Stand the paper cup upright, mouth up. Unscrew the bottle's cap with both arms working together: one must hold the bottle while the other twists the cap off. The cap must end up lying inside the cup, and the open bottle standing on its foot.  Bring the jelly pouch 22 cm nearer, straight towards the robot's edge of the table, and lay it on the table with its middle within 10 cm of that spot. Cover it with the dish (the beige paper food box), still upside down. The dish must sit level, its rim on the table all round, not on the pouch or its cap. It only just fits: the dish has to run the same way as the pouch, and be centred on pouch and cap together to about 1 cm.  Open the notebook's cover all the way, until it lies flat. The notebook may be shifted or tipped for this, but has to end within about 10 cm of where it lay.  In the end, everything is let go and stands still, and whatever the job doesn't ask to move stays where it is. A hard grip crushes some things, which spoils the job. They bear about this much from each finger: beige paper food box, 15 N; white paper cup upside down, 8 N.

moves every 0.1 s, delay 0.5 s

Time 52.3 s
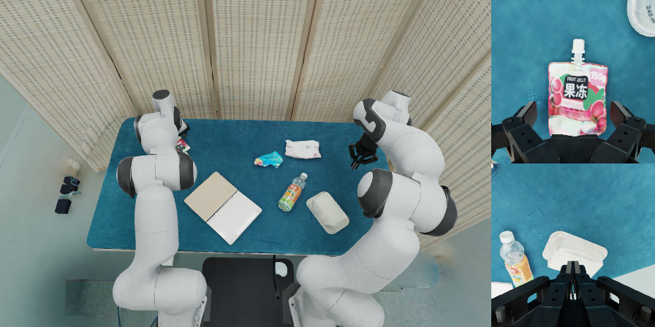C559 R614759399475590463583500444001e593654318 L416796455500600499427500431085e437680350

L501507500
L501508498
L501507498
L501505498
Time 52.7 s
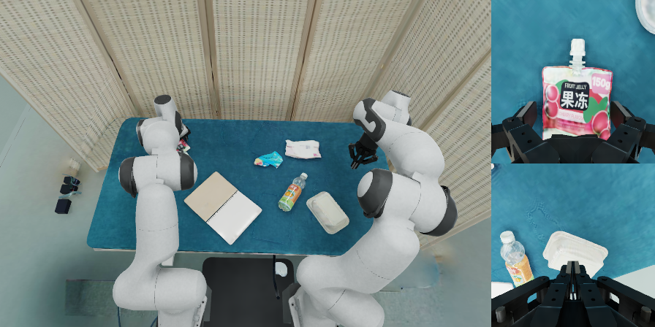C559 R613759399475590463583500444001e593654318 L416801454500600499427499431085e436683351

L501504498
L502502498
L502502498
L502502498
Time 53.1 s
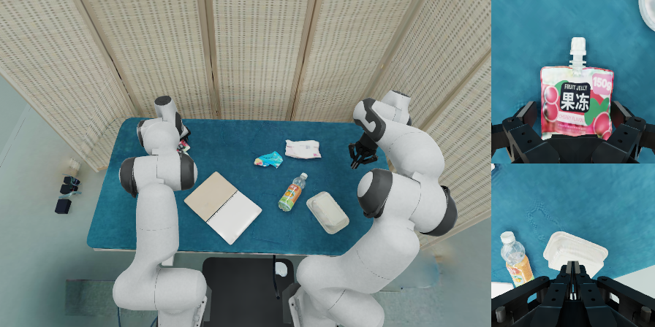C559 R613759399475590464583500444001e593654318 L416802454500600499427499431085e436684351

L502502498
L502502498
L502502498
L501501498
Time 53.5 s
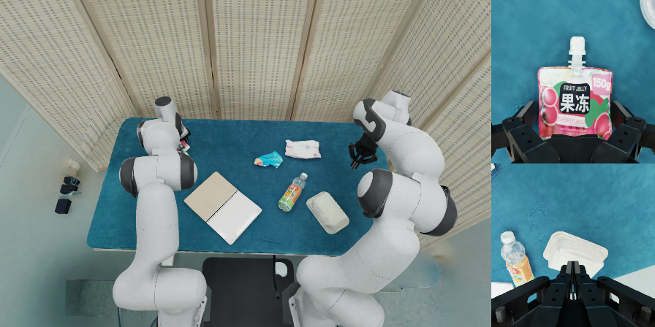C559 R613759399475590464583500444001e593654318 L416803454500600500427500431085e436684352

L501501498
L501500498
L500499498
L499498498
L498498498
L498498498
L498498498
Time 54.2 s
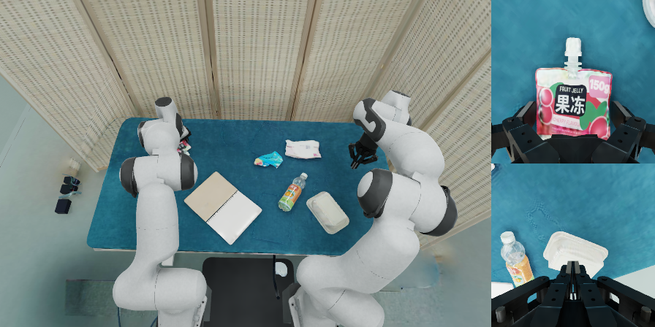C559 R613759399475590464583500444001e593654318 L417804454500600500427500432085e436684352

L499498498
L499498498
L499498498
L499498498
L499497498
L499497498
L500497498
L500497498
L500497498500501501460
L500497498500501501460
L500497498500501501460
L500499497500500501460
L500498498500500501460
L500498498500500501460
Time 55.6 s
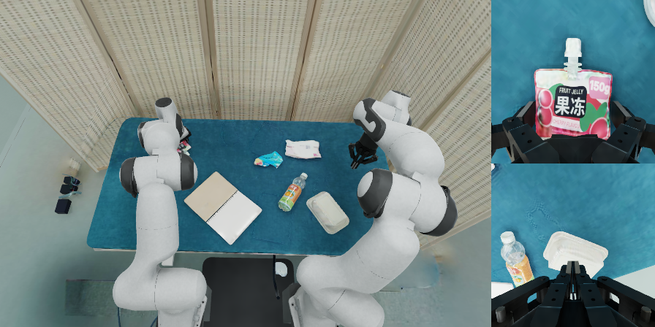C559 R613759399475590464583500444001e593654318 L416804454500600500427500432082e436685352

L500498498
L500498498
L500498498
L500498498
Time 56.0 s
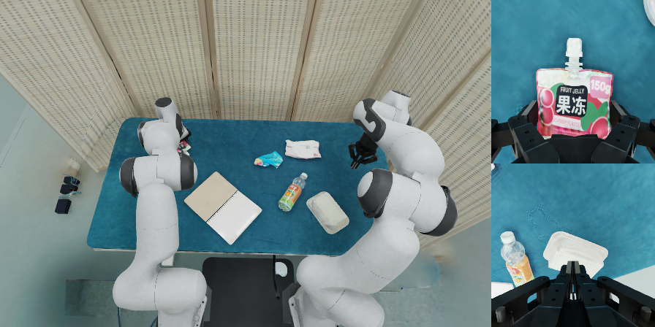C559 R613759399475590464583500444001e593654318 L416804454500600500427500432077e436684352

L500489498
L500480498
L500460496499499500490
L499443494499497501490
L496427479498492501490
L493418464497487501490
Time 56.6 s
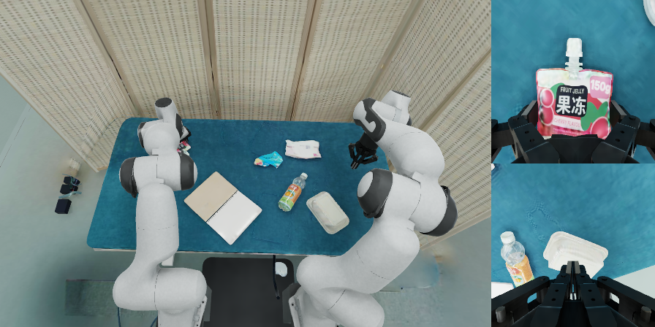C559 R614759399475590464583500444001e593654318 L416804454500600500427500432077e436683351

L489424441496483500490
L486433423496481500490
L484453407496480500490
L484468398496480500490
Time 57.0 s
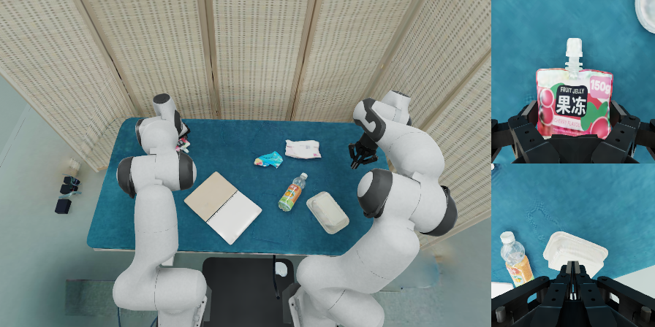C559 R614759399475590464583500444001e593654318 L416793455500600503428502430077e436676347

L485486395497480500490
L486499397499480501490
L487515402500480501490
L488527408500480501490
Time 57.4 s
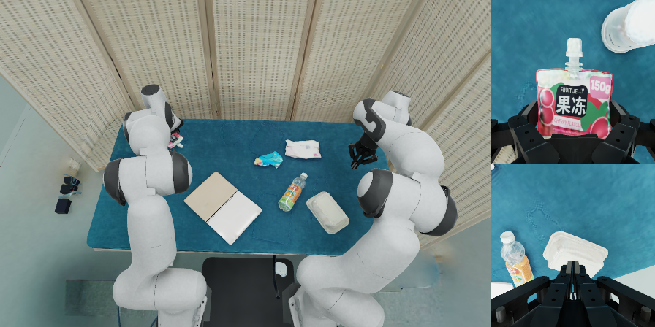C559 R614759399475590464583500444001e593654318 L411772441500600502441502420077e437660334

L491543424500481501490
L492555438501481501490
L494557461501484501490
L495555479501487500490
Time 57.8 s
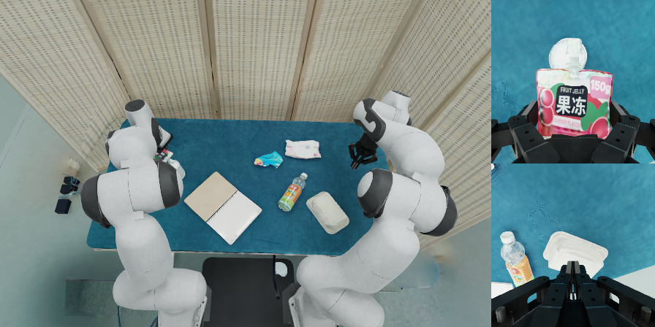C559 R614759399475590464583500444001e593654318 L403771412500600499457499409077e435647319

L496546496500491500490
L496538507500495501490
L496528512
L496521514
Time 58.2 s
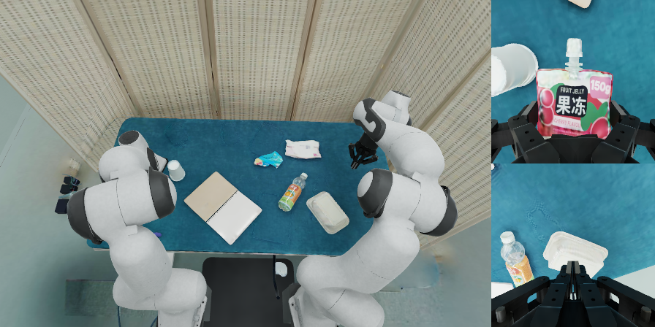C559 R614759399475590464583500444001e593654318 L401786389500600500474500404077e434644313

L495516514
L494514514
L494513513
L495513511
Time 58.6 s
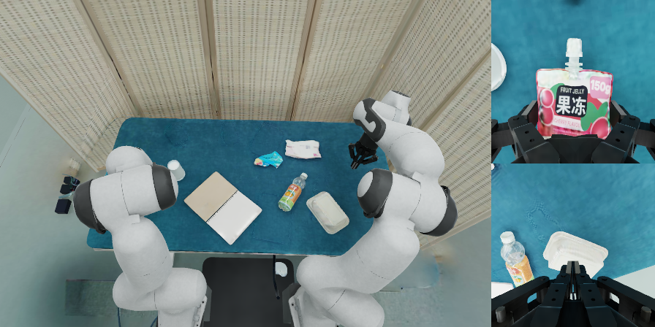C559 R614759399475590464583500444001e593654318 L400796385500600499481499402077e433647319

L496511511
L496509512
L496506513
L496505513
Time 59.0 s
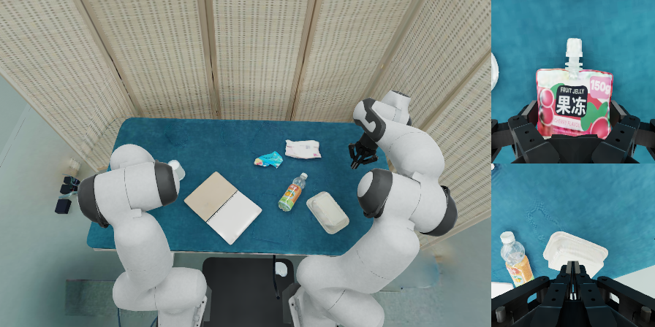C559 R614759399475590464583500444001e593654318 L401801385499600499481499402077e433649322

L496504513
L496505513
L496505512
L496505512
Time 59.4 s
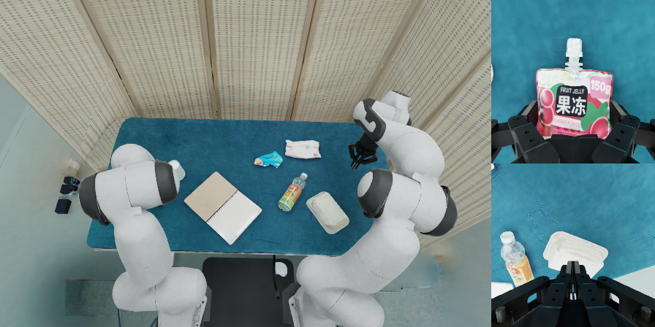C559 R614759399475590464583500444001e593654318 L401802385499600499481499402077e433650324

L495505512
L495505512
L496505512
L496505513
L496505513
L496505513
L496505512
L496505512
L496505511
L497504509
L497503508
L497503508
L497503507
L498503507
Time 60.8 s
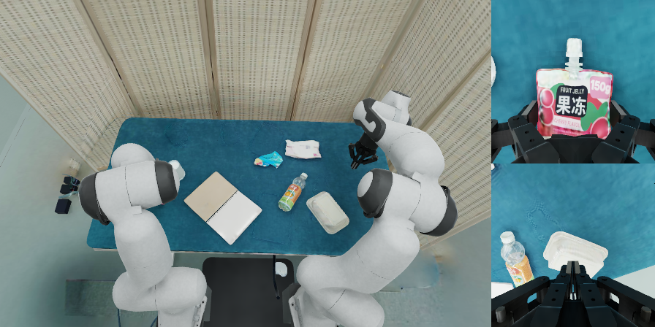C559 R614759399475590464583500444001e593654318 L400803386499600500481500402077e433651324

L498503507
L498503507
L498503507
L498503507500500499514
L498503506500500499508
L498502505500500499508
L499501503
L500501502
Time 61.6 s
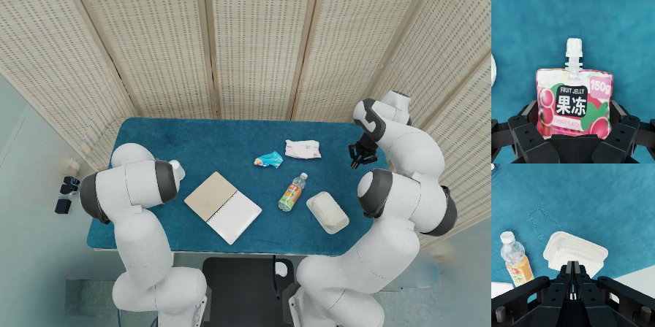C559 R614759399475590464583500444001e593654318 L400803386499600500481500402077e432651325

hold
hold
hold
hold
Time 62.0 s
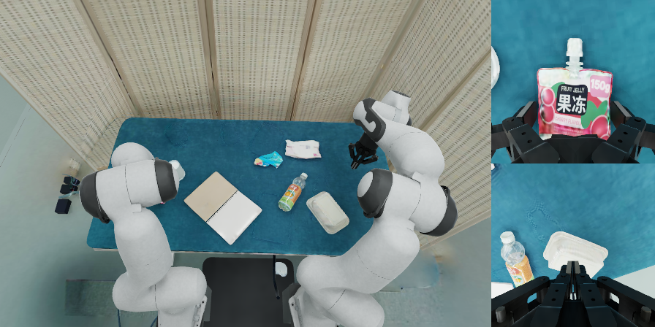C559 R614759399475590464583500444001e593654318 L400803388499600500481500402085e432651325

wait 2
L500491499
L501481498
L501459496
L502439494
L517424495499501498500
L535419495499503497500
